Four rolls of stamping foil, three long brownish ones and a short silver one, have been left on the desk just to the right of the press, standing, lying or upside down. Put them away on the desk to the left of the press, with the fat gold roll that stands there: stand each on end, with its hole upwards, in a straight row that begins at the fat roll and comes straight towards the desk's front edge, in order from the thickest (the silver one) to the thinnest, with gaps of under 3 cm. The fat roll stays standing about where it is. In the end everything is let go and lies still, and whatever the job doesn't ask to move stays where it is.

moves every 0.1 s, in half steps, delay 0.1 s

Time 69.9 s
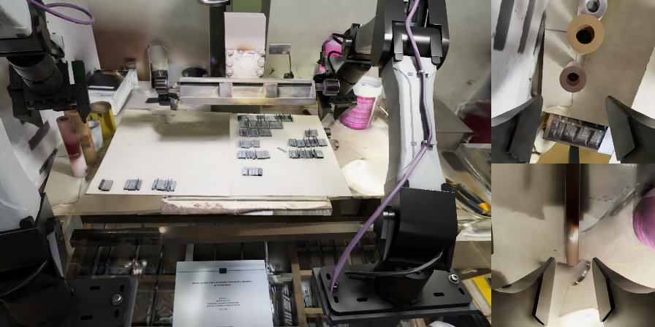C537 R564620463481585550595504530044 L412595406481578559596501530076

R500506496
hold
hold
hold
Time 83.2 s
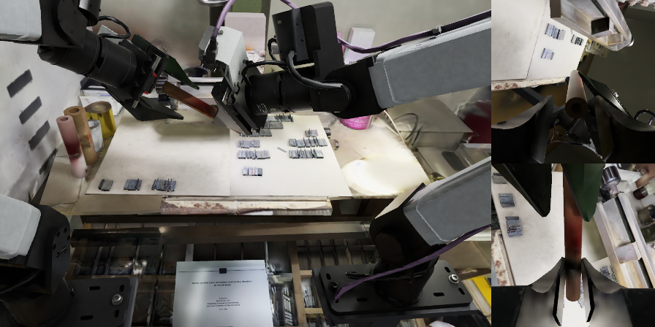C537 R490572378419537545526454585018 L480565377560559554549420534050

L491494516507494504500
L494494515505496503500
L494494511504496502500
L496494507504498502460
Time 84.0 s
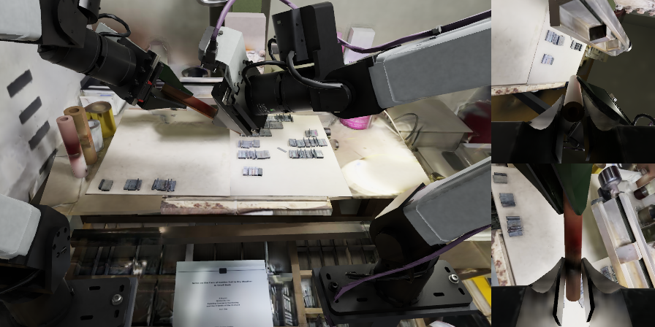C537 R490572378419538544525454585018 L480565379558559557549420534019

L498496504502500501483
R500500500500500500527 L499496502
R500500500501500498527 L499496502
R500502500501500498523 L501496503
L502494501
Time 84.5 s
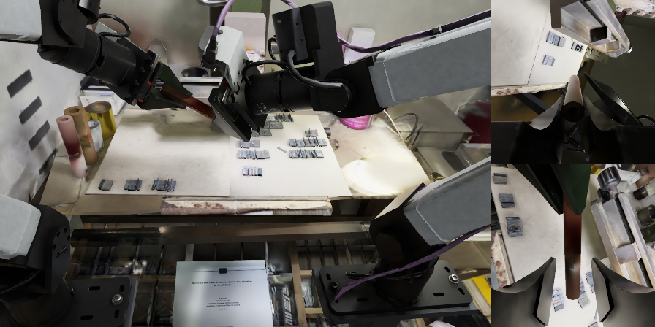C537 R490572378418537544525454585043 L479565379557559557549420534019

R503506499 L503494499
R503506499 L503494499
R503506499 L503494499
R507502495 L502496501
R513500493 L502496501
R520498488 L500500504504500502490
R525498484 L495506509504500505490
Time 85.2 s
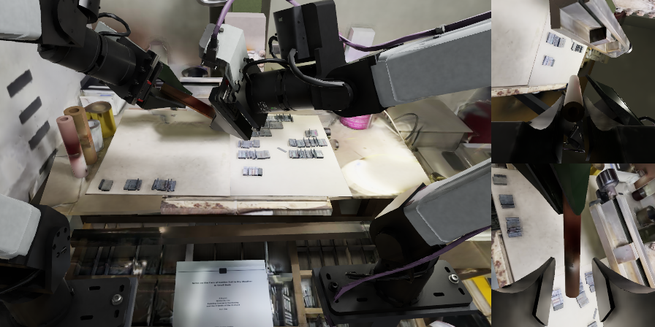C537 R491571378418536545526454585044 L479565379557559558550420534019

R531500481 L481512515508498514490
R537506479495500497500 L465520522513498523490
R537514479494500494500 L439518519514498533490
R530520473492496493500 L414514515513498539490
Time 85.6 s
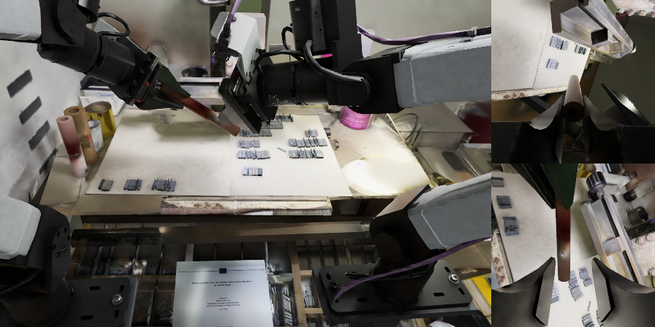C537 R495566377419533548528451583044 L477566380554560559555422529019

R526528473490494493500 L407510508510498540490
R524530472488494493505 L406514492503502540490
R524528472488494493505 L408516482497504539490
R524528472489494494500 L405516478494506540490
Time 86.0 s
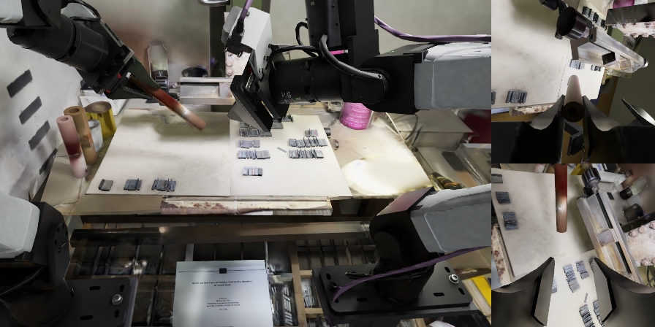C537 R498564376419534548529451582047 L463564384542562567567430523019

R518528476489494494500 L433518477491506529490
R517528477489492494500 L435524478488506530490
R518530480489492494500 L427528479485506531490
R522524480491494495500 L409524483486504534490
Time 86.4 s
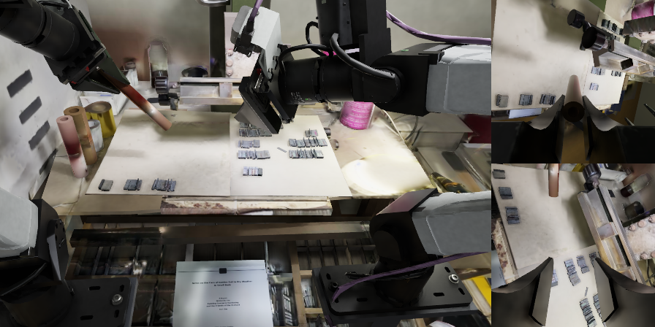C537 R501564374419535548528451583048 L451562384532566568578441520019

R515522481492492498500 L432522483487502527490
R516522479492492498508 L435528485487504527490
R518524480490492497508 L432534488486506529490
R520522479491492495505 L411534492486502534490
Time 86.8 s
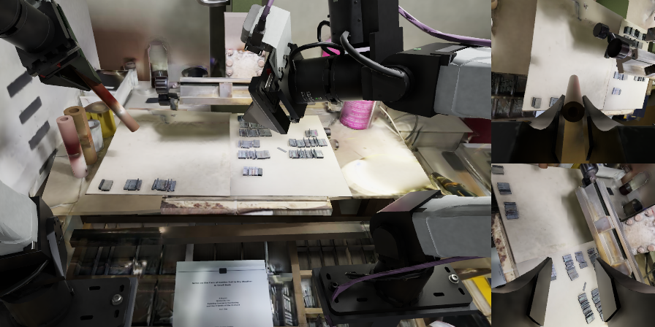C537 R505563374420534548529451582053 L440562384523569568586453519019

R513524480490492497500 L432530490487502525490
R513522480490492497500 L438540493487504527490
R515518481490492497500 L437554498486504529490
R519516481492492498500 L425564505486502534490
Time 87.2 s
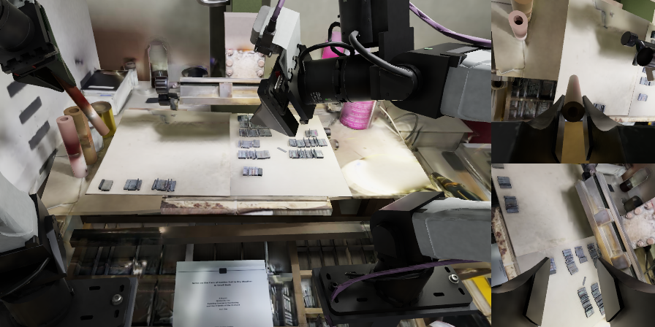C537 R508563373420535548528451583056 L429565386514573567592466518019

R518512480492492498500 L429578514489502533490
R516508479494490499500 L440590518492504532490
R516508479494490499500 L452606517493504530490
R511504481494490499500 L464592508492502523490
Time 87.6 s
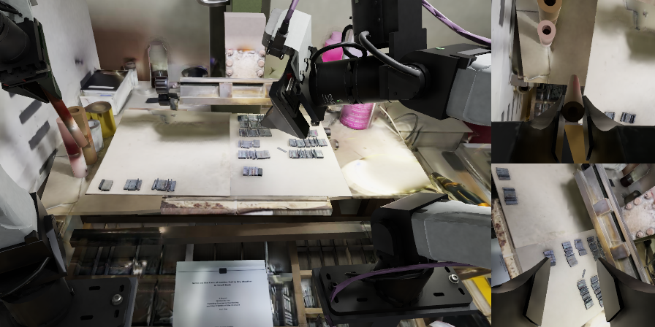C537 R512564373421537549528452583056 L420573389505576565597480516019

R509502480495490502500 L469588515493502521490
R509500480495490502500 L472584521495502522490
R511500481495492502500 L477592522495502522490
R509500480495490502500 L485590515494502519490
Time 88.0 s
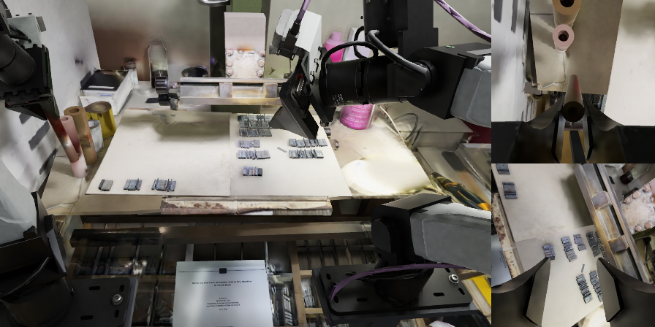C537 R515564372421537549528452583056 L415584392498577564598490514019

R502500480495490502500 L488564505494500515490
R501502482495490502500 L487552507496500511490
R499502481495490502500 L488550505497498510490
R500500484495492502500 L493558501493498508490
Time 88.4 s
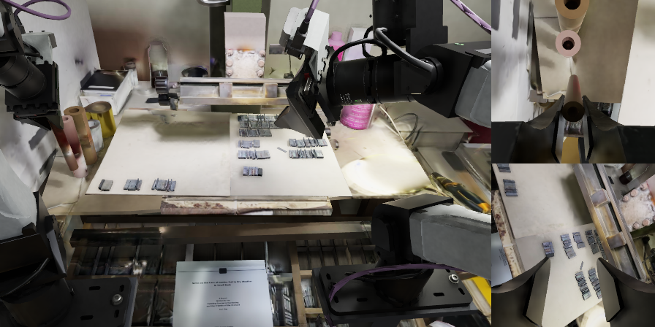C537 R516563372421537548527451583056 L413591396495576564599496513019

R500500484495492502500 L497560494490498506490
R499500486496492503500 L498554492491500504490
R499502486496494503500 L498550492491500504490
R499502486496494503500 L499550490491498504490
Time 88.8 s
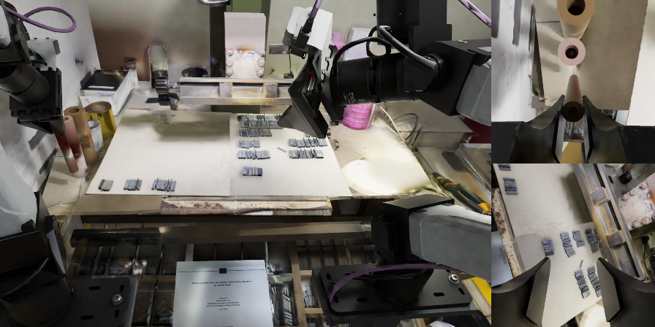C537 R517562371421537548527451583056 L412595398493576564599498513019

R499502486494494503500 L500552488491498504490
R499504486494494503500 L500550487491498504490
R497504485494494503500 L502544483491498504490
R494504485494492503500 L503540481490498501490
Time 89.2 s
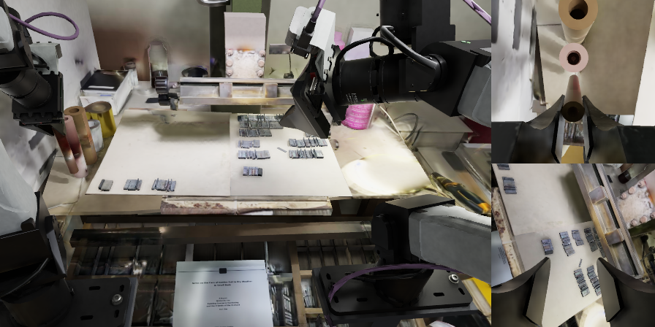C537 R518562371421537549528451583056 L412597399492576565599499513019

R494504485495492502500 L504538480490498501490
R493504487495492502500 L503538477490498501490
R494502490495494502500 L503538477488498500490
R497502494 L503538477488498500490
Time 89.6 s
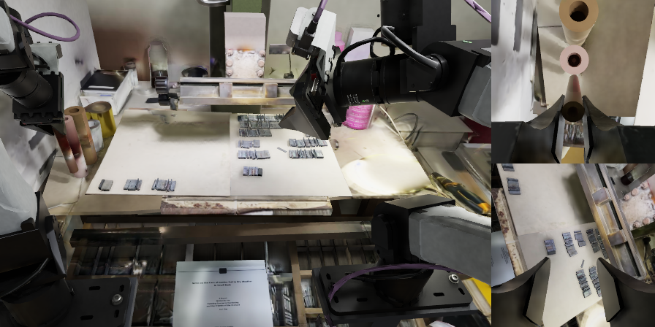C537 R518562370420537546526452584056 L411597400492575565599500513019

R499502497 L504534480488498500490
L503520486493500501490
L501508494
hold
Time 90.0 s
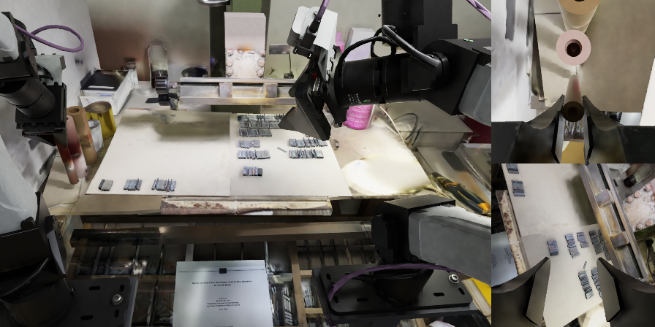C537 R517562369419537545525453585056 L412602397492578561599501513019

hold
hold
hold
hold
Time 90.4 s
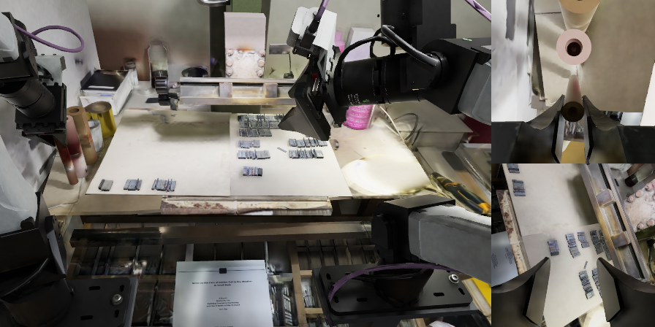C537 R517563369419537544525453585056 L412602397491579561599501513019

L497508510
L492514519
L490520522
L488514526
L487502527508500502490
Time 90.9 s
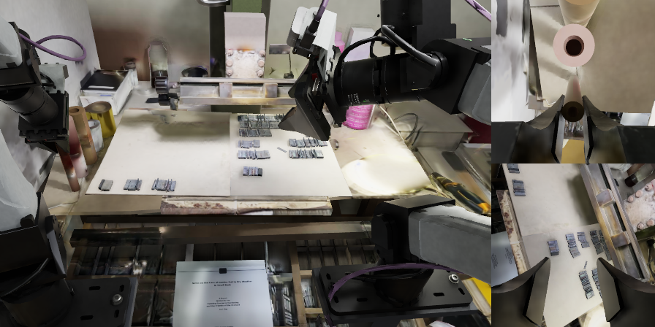C537 R517563369419537544525453585056 L412606397492580559599500513019

L490500522508498502490
L491500516
L494500511
L496500507
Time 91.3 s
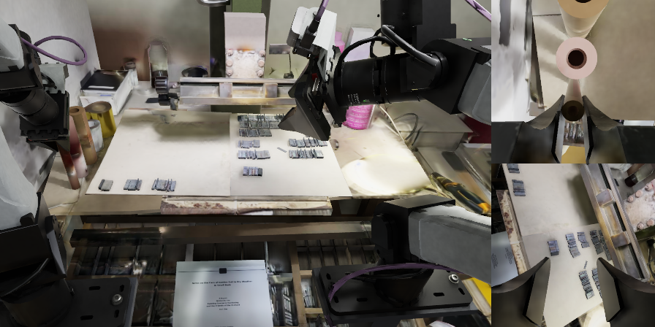C537 R517563369419537544525453585056 L411607399491578561599501513019

L497500505
L496500503
L496500503
L498500504
L498500504
L498500504498500499540
L498500504498500499540
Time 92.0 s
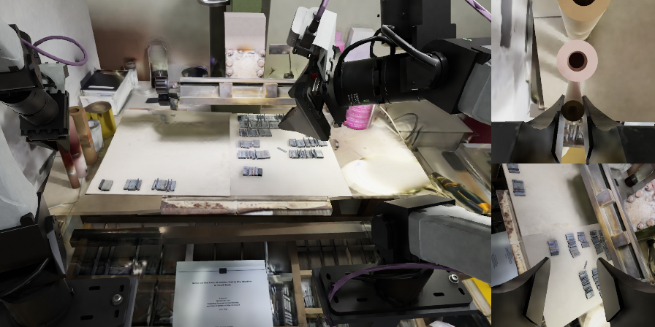C537 R517563369419537544525453585056 L411607400491578562599501513022

L499498502500500500537
L498492504502500501508
L498490504
L498490504
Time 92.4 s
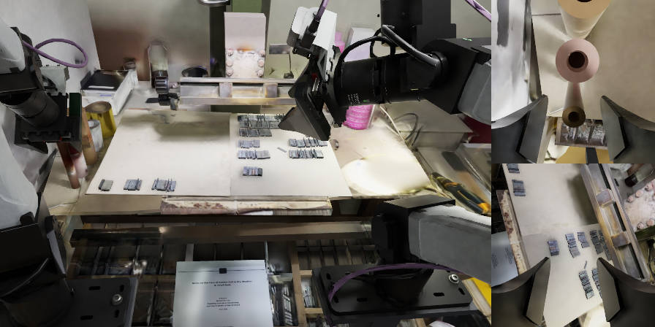C537 R517563369419537544525453585056 L411608400492579561599501513063

L499490502
L499492502
L499488497
L499482493
L500474487
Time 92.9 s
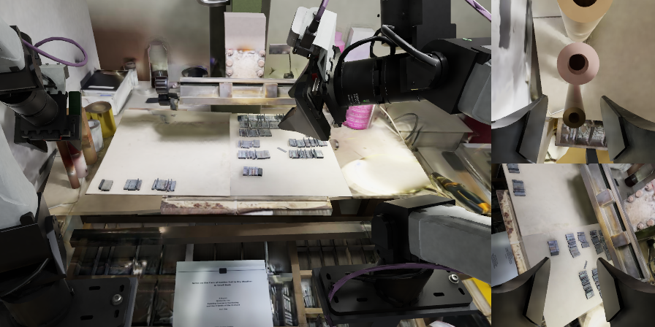C537 R517563369419537544525453585056 L411607400491578561599501513063

L503466481
L507458470
L509454462
L512442452500498500500
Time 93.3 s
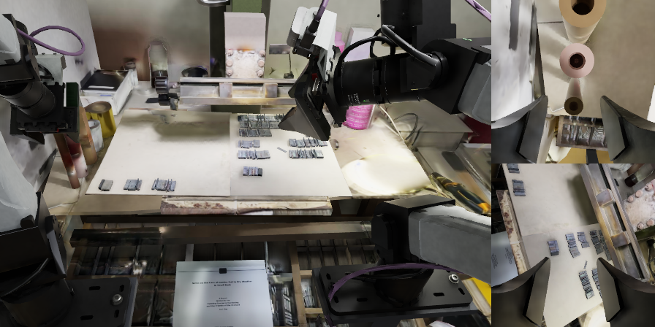C537 R517563369419537544525453585056 L411601400490576564599502513063

L514434444506496501500
L524430435519492503500
L534442425526490503500
L542454423530488500500
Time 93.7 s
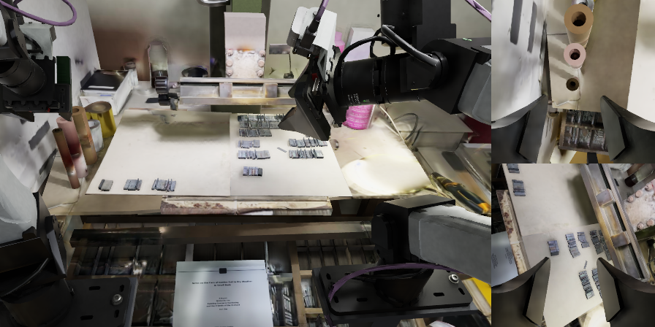C537 R517563369419537544525453585056 L413585395487567573599504514063

L544452435535488499500
L537454452535490499500
L536458463535492499500
L520480479522494498500
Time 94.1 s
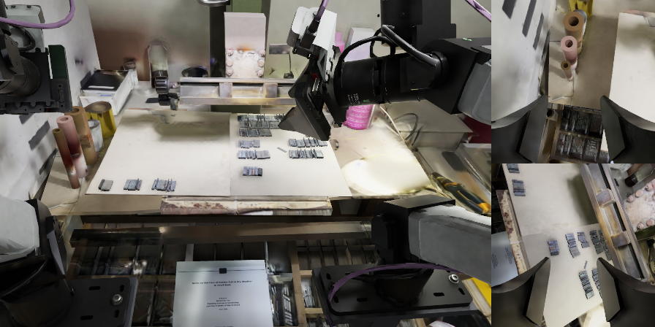C537 R517563369419537545525453585056 L419574385481551584598503520063

L510502490511496497500
L503514499
L503520499
L503518499
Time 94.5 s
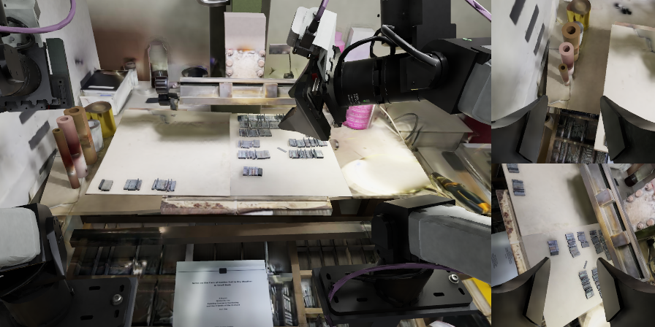C537 R517563369419537545525453585056 L421571383480545587598501522063

L503518499
L503514499
L502506501
hold
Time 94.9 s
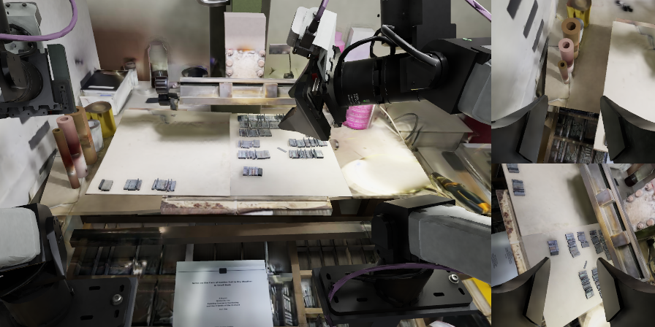C537 R517563369419537545525453585056 L421573383480546587598501522063

hold
hold
hold
hold
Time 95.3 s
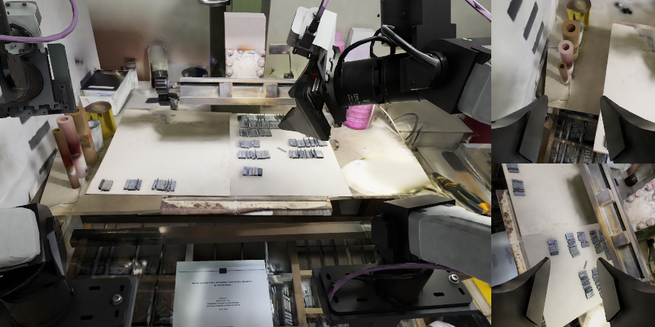C537 R517563369419537545525453585056 L421573383480545587598500522063

hold
hold
hold
hold
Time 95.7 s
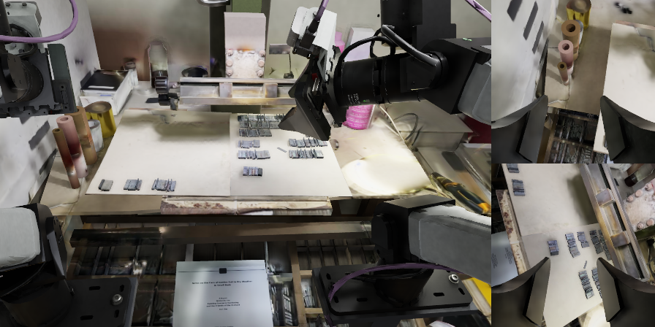C537 R517563369419537545525453585056 L421573383480545587598500522063

hold
hold
hold
hold
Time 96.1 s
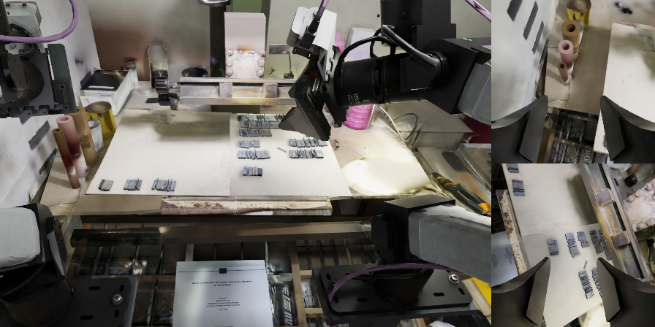C537 R517563369419537545525453585056 L421573383480545587598500522063

hold
hold
hold
hold
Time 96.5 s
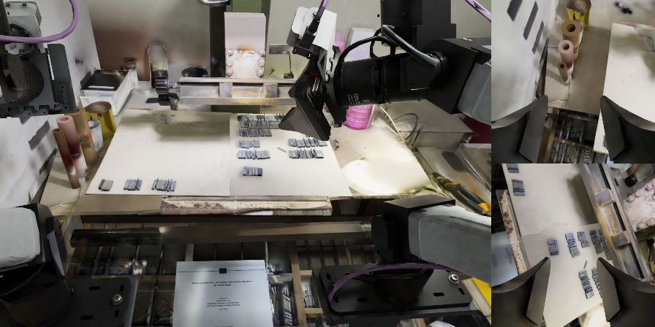C537 R517563369419537545525453585056 L421573383480545587598500522063

done
